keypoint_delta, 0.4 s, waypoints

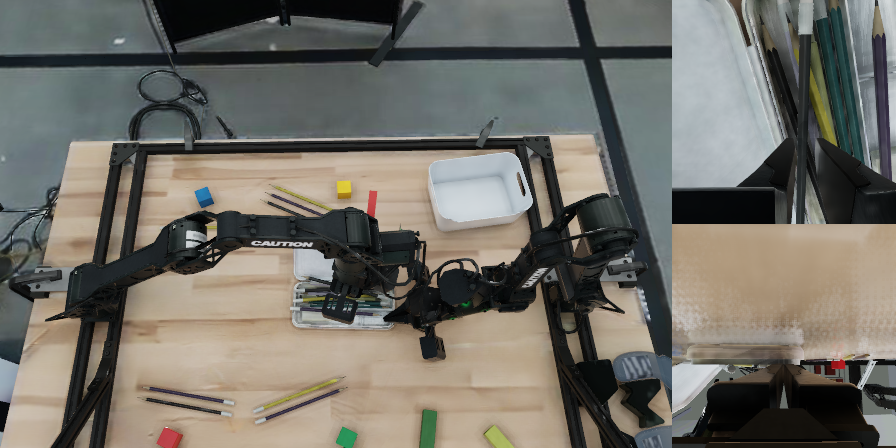R 100 1014 268, -87 49 -10, 11 0 -99, 0. L 21 991 331, 1 100 0, -28 0 -96, 11. Camera 1035, 0 91 42, 100 1 0

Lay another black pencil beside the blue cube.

R503501500502506500502506500 L499514499499500506497500498
